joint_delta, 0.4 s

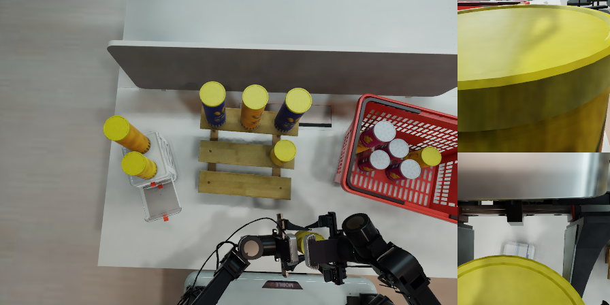R joints 40 93 107 -82 -26 -50, 221 -30 288, -4 55 -84, 100 7 0, 87. L joints -41 78 36 37 45 5, 219 -34 239, 9 -99 -5, -100 -9 1, 67. Camera 315 193 1079, 19 1 -98, 4 -100 -1

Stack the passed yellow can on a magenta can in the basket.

R502500498499498502496 L500500500500500500459
